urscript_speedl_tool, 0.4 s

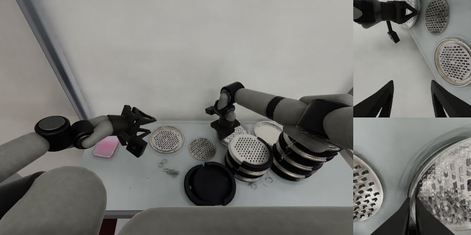R 209 589 471, 4 100 2, 87 -5 50, 6. L -76 413 373, 73 50 47, -40 86 -31, 45. Base. Camera 618, 2 71 71, 100 -2 0

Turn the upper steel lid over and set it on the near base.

speedl(in_tool([0.010, -0.006, -0.037, -0.02, -0.01, 0.02]), a=5) # right
rq_move(255) # right
speedl(in_tool([0.004, -0.002, 0.033, 0.00, 0.01, 0.00]), a=5) # left
rq_move(128) # left
set_base([0.000, 0.000, 0.000])
